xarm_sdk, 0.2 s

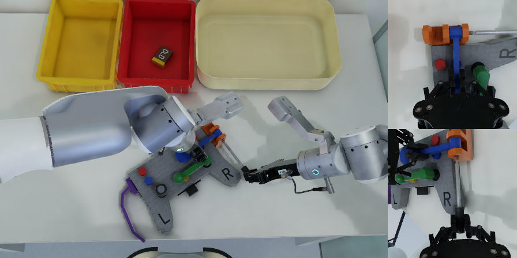R 375 -148 54, 6 61 -79, 49 -71 -51, 13. L 434 -23 60, 19 -25 -95, -81 -58 -1, 8. Camera 162 5 857, 37 -3 -93, 2 -100 3
right.set_servo_cartesian([375.0, -147.8, 54.4, -147.4, -20.0, 22.7])
right.set_gripper_position(160)
left.set_servo_cartesian([434.4, -22.8, 60.4, -179.1, -18.2, -54.7])
left.set_gripper_position(92)

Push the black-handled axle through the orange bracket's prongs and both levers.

right.set_servo_cartesian([377.7, -146.8, 55.3, -147.5, -20.2, 22.7])
right.set_gripper_position(0)
left.set_servo_cartesian([432.6, -23.9, 57.9, -179.6, -18.3, -54.5])
left.set_gripper_position(0)
